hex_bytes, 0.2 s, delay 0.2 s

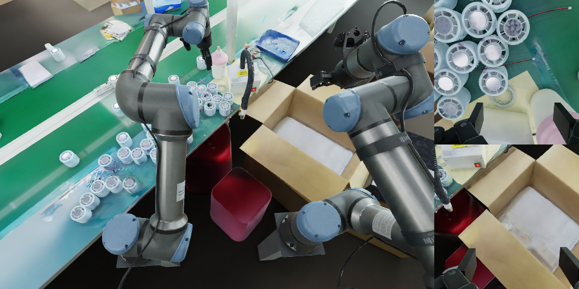R 351 548 540, -3 90 45, 100 0 6, 87. L -54 777 921, 6 100 5, -29 -3 96, 76. Camera 954, 0 86 51, 100 0 0

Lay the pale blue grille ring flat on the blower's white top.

80080080080080080000D73C7A080A7F47F870E20D
